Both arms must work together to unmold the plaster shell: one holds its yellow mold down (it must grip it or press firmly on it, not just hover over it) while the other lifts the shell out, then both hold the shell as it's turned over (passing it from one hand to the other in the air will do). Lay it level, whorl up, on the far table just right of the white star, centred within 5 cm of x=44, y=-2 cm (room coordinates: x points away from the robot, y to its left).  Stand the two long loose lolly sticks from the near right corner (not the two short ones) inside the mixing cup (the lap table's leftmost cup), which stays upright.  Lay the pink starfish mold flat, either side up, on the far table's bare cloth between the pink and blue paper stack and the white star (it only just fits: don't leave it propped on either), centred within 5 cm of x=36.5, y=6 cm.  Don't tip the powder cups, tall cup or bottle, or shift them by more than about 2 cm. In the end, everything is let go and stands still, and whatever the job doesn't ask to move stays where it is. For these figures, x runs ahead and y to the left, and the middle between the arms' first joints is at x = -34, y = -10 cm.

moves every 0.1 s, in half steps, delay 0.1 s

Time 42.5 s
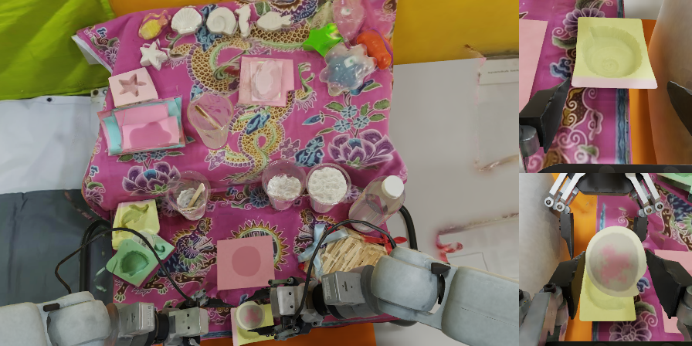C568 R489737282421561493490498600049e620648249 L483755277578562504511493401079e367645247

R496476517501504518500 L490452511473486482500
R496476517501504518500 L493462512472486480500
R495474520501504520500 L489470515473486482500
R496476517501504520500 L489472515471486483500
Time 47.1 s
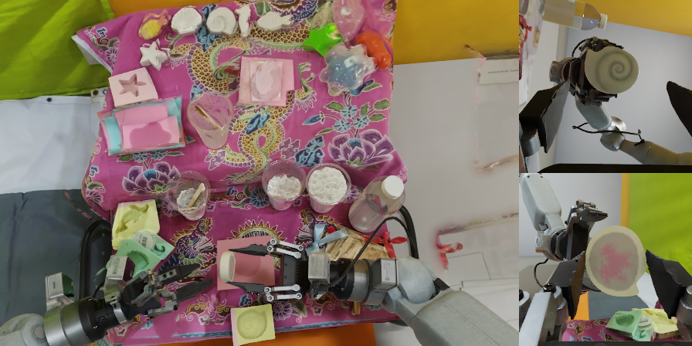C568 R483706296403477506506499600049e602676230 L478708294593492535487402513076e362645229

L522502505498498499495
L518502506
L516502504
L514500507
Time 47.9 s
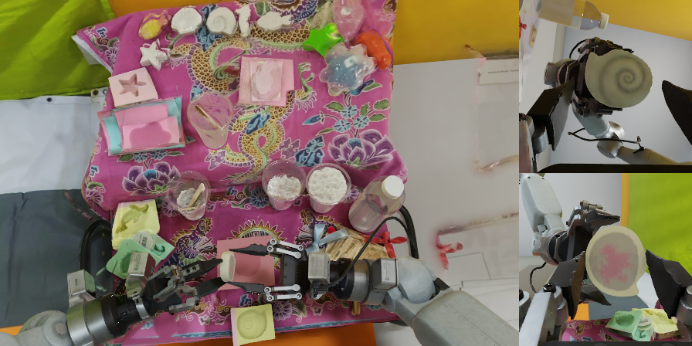C568 R483706296403477506506499600049e602676230 L484708296593492536486402514071e364649231

L500500502500500500494
L499500502500500500488
L500502502500500502488
L499502502500500502488
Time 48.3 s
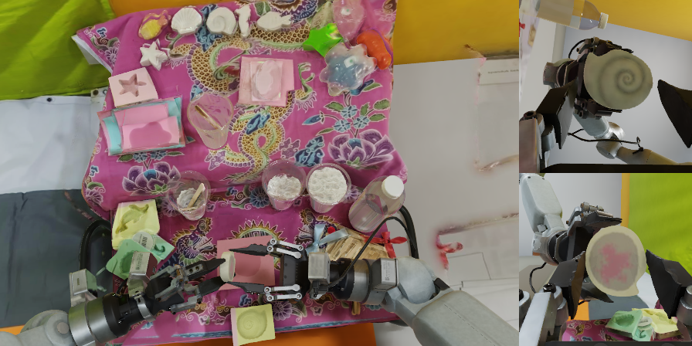C568 R483706296403477506506499600049e602676230 L484708296593492536486402515059e364649232

L499500502500500502488
L499500502500500500488
L499500502500500500488
L499500502500500500494
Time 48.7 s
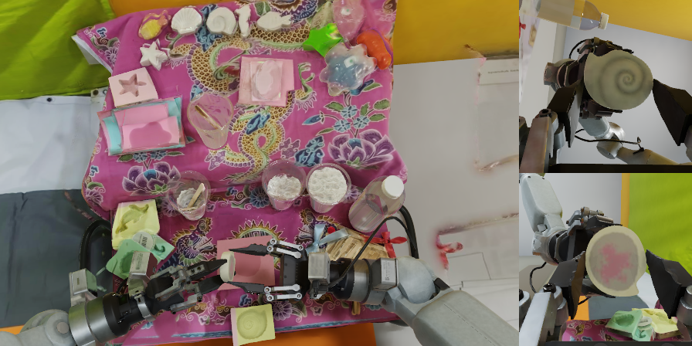C568 R483706297403478506506499600049e602676230 L484708296593492536486402515056e364649232

L499500502500500500494
L499500502500500500494
L500500502502500501504
L500500502
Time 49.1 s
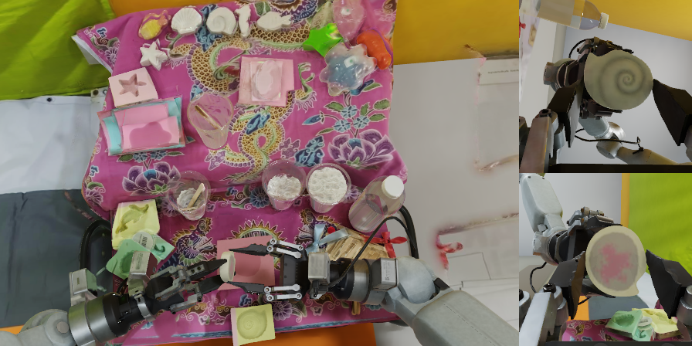C568 R483706297403477506506499600049e602676230 L484708296593492536486402515056e364649232

L500502500
R502500500500500500518 L500502500
R502500500500500500518
R502502500500500500515e486514479
R502502500500500500506e480518472
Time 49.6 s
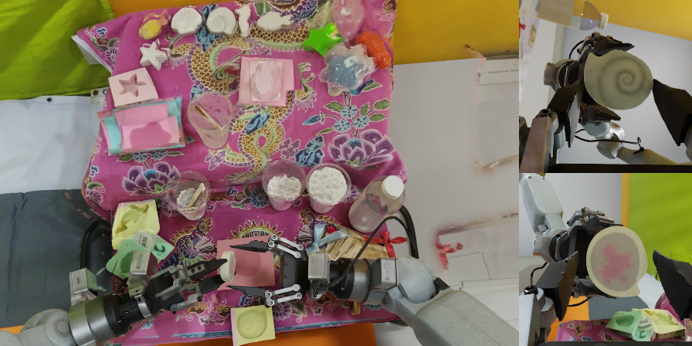C568 R483706296403477505506499600065e601677228 L484708296593492536486402514056e364648232

R521506501 L485496504
R541510500 L469492508
R552516501e499500473 L459490533503500518500
R549518500e494506469 L463490557507502533500
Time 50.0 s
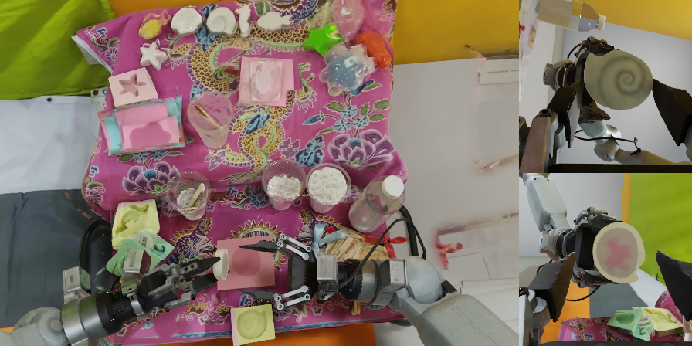C568 R489707295403477505505498600066e600678225 L480709298594497535492401514056e363646231

R532512502 L480478544507500521500
R532510502 L486478541507502519500
R539510500 L479492545506504530500
R533512502e496504483 L477480547508500523500
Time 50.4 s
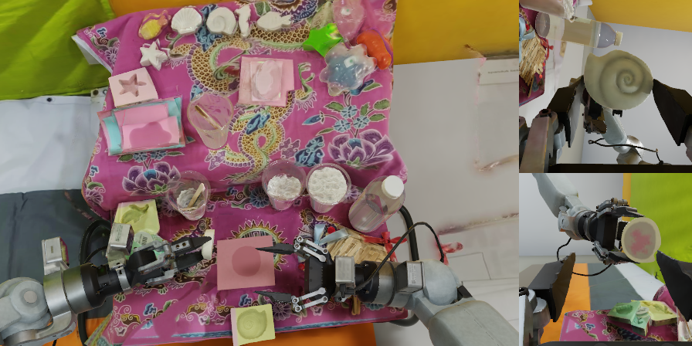C568 R495709295403477505506499600066e600678222 L474707309593514534512401509056e360638231

R515510502e487510481 L482480544506500523500
R502504501 L479490547506502530500
R502504501 L481480546507502521500
R502504501 L480482544507502521500
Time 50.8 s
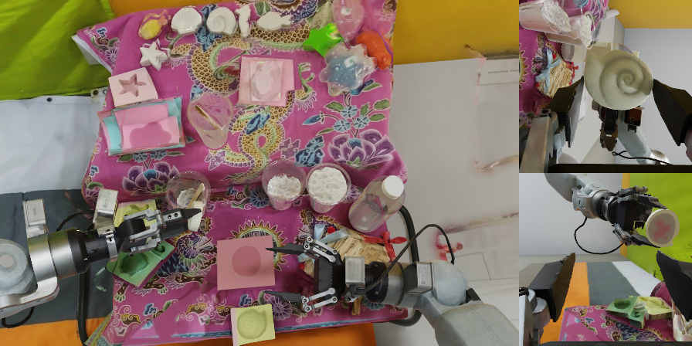C568 R497709296403477506506499600066e599679220 L470703319589528535528404504056e358632231

R502504500 L476490550506502531500
L480482544508500523500
L482478544507502521500
Re491506490 L475492548506502531500
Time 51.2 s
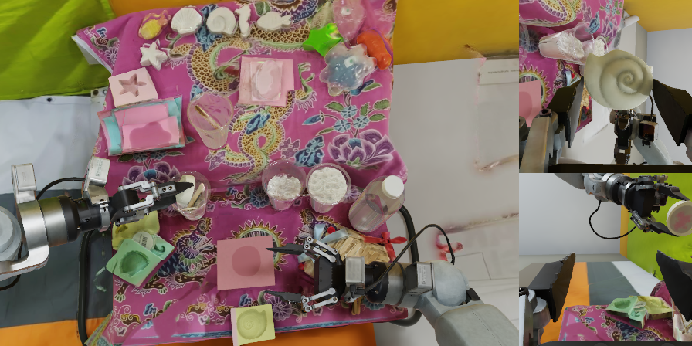C568 R497709296403477506506499600066e599679220 L466703326583543535546411501056e358629233

Re489508488 L481480546508500523500
L484480543505502521500
L478492549504504530500
L483482548507502521500
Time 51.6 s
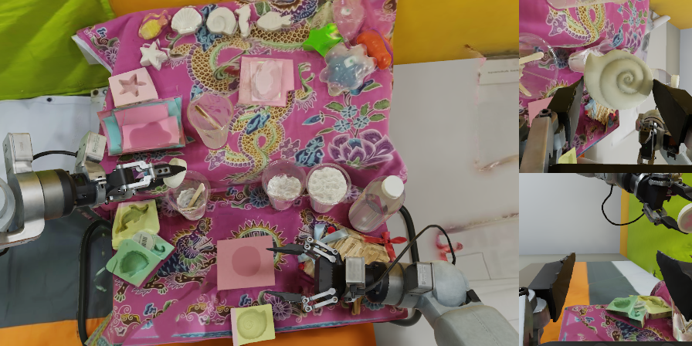C568 R497709296403477506506499600066e598680219 L461700338573558536563423495056e359627238

L482486550507500521500
L475500556506500530500
L484490552506502523500
L485492555506502523500
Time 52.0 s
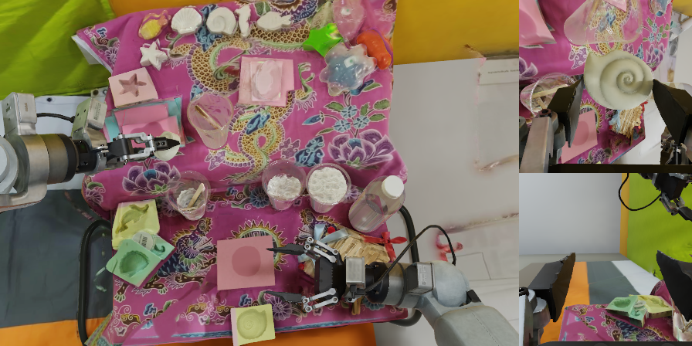C568 R497710296403477506506499600066e598680219 L457699348562568538576435492056e361627246

L484502564507500527500
L489496563506500523500
L489502561506500523500e525482556
L487506569506500525500e531478564
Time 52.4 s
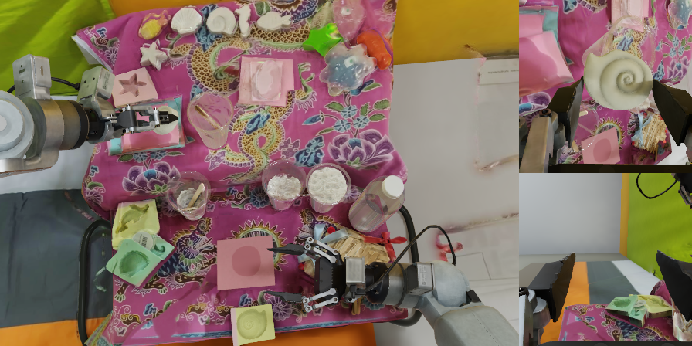C568 R497710296403477506506499600066e598680219 L455699359552575541584448489056e365626255

L490508573505502528500
L490510573505500526500
L490510575506500525500
L490512575506500525500e548476564
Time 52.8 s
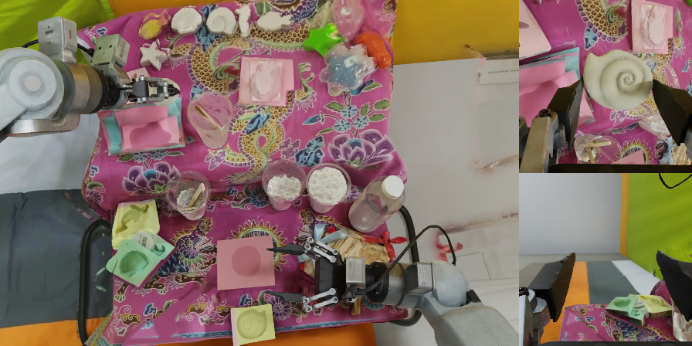C568 R497710296403477506506499600066e598680219 L455701373538582544592464486056e373623268

L493508551502500516500e535468547
L492516550503500518500
L493526560504500524500
L502530564504500524500
